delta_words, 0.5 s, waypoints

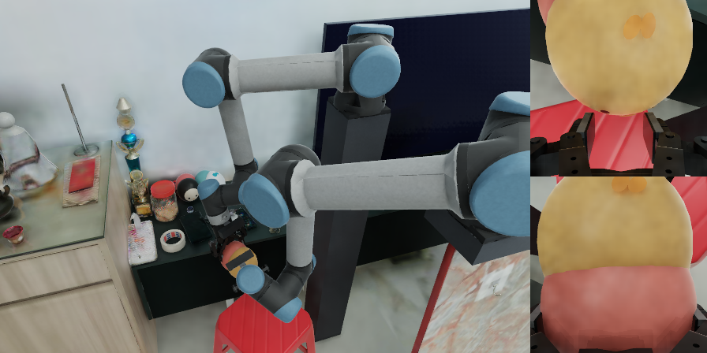R -117 998 890, 25 96 -15, -74 9 -67, 85. L -49 1014 791, -3 78 62, 85 -31 43, 38. Camera 1212, 0 59 81, 100 0 0

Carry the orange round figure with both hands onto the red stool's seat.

R right 8 down 21 near 41 ccw 1 tipright 1 close 1 L left 1 down 16 near 31 tipaway 1 ccw 1 close 1
